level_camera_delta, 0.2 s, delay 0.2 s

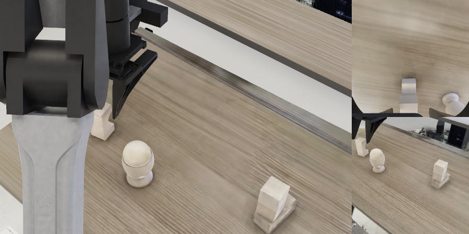R -123 521 502, -4 99 -10, 89 -1 -47, 60. Camera 593, 0 74 67, 100 0 0

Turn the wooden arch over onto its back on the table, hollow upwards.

R502516509498501501499
